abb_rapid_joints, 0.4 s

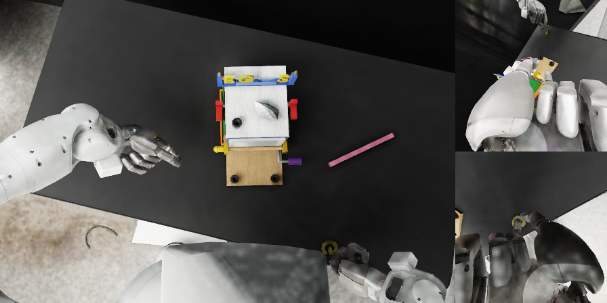R joints -41 -69 95 113 139 -42 16, 215 -271 40, 58 6 -81, 14 -99 2, 9, tips -41 -85 193, -39 -99 192, -24 -78 96, -5 -82 91, 16 -87 80. L joints 61 -64 1 91 -7 24 -30, 319 186 151, -33 -93 -18, 13 14 -98, 26, tips -45 77 196, -44 111 196, -25 77 99, -5 79 94, 14 83 85. Camera 245 48 1012, 15 4 -99, 24 -97 0
T_ROB_R: MoveAbsJ [-41.4,-69.2,95.4,112.9,138.7,-41.9,15.6], vmax, fine, tool0;
T_ROB_R: g_MoveTo 9.2;
T_ROB_R: Set_thumb [-40.7,-85.3,193.0];
T_ROB_R: Set_index [-39.2,-99.1,192.2];
T_ROB_R: Set_middle [-24.2,-77.7,96.4];
T_ROB_R: Set_ring [-4.6,-81.8,91.2];
T_ROB_R: Set_little [16.1,-87.3,80.4];
T_ROB_L: MoveAbsJ [60.6,-64.1,1.5,90.6,-7.1,23.8,-29.9], vmax, fine, tool0;
T_ROB_L: g_MoveTo 26.5;
T_ROB_L: Set_thumb [-44.7,77.0,196.3];
T_ROB_L: Set_index [-43.8,111.3,196.0];
T_ROB_L: Set_middle [-25.4,76.8,99.3];
T_ROB_L: Set_ring [-5.3,79.3,94.0];
T_ROB_L: Set_little [13.6,82.9,84.6];

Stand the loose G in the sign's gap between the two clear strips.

T_ROB_R: MoveAbsJ [-40.9,-68.2,94.4,113.4,138.9,-39.9,15.9], vmax, fine, tool0;
T_ROB_R: g_MoveTo 9.0;
T_ROB_R: Set_thumb [-40.8,-85.3,193.1];
T_ROB_R: Set_ring [-4.6,-81.7,91.3];
T_ROB_L: g_MoveTo 28.0;
T_ROB_L: Set_thumb [-44.7,77.2,196.2];
